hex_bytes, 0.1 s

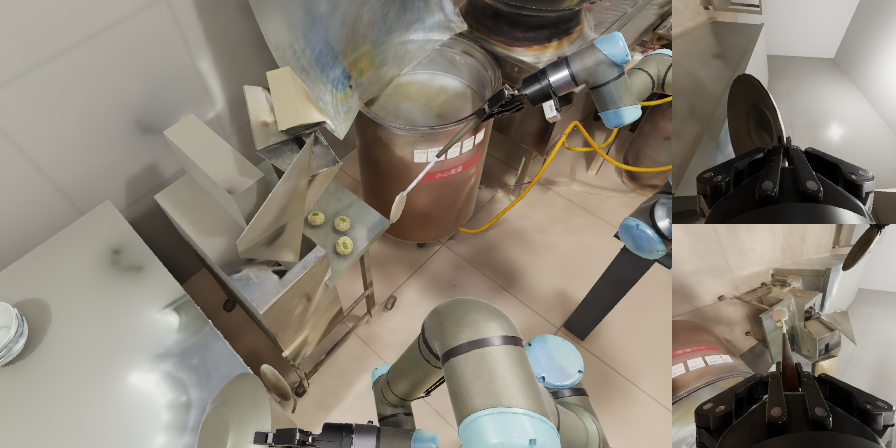R 275 845 887, -82 57 8, -55 -73 -40, 24. L -248 916 157, -99 -5 9, 5 -100 -1, 6. Camera 1899, -10 82 56, 99 12 0

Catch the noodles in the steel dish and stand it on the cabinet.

800800800800800800FEA7FB8497B68C58737F0FFA
